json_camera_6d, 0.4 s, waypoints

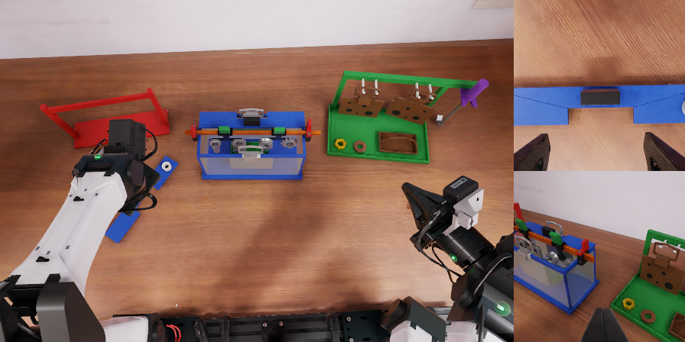R 261 32 569, -51 -70 49, 85 -50 18, 0. L -275 44 740, -29 17 94, 53 -79 31, 58. Camera 797, 0 -35 -94
{"right": {"position": [0.261, 0.032, 0.569], "rotation": [-0.117, -0.511, -0.852, 0.849, -0.496, 0.181], "gripper": 0.000}, "left": {"position": [-0.275, 0.044, 0.740], "rotation": [-0.799, -0.586, -0.134, 0.529, -0.791, 0.307], "gripper": 0.058}}

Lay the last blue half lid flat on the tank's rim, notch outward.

{"right": {"position": [0.261, 0.032, 0.569], "rotation": [-0.116, -0.512, -0.851, 0.849, -0.496, 0.182], "gripper": 0.000}, "left": {"position": [-0.290, 0.057, 0.789], "rotation": [-0.793, -0.595, -0.128, 0.535, -0.781, 0.321], "gripper": 0.058}}
